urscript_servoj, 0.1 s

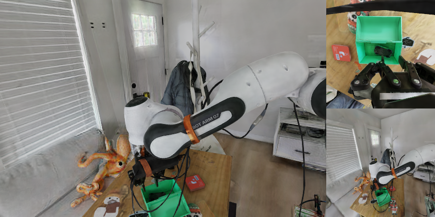R joints -4 12 23 -105 -10 115 60, 586 165 90, -1 -5 -100, 60 80 -5, 46. Camera 250 569 597, 50 -79 -36, -86 -51 -6
servoj([-0.0695, 0.2027, 0.3965, -1.8323, -0.1665, 2.0066, 1.0445])
rq_move(121)

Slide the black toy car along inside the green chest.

servoj([-0.0214, 0.3619, 0.3941, -1.6522, -0.2137, 1.9405, 1.0869])
rq_move(157)
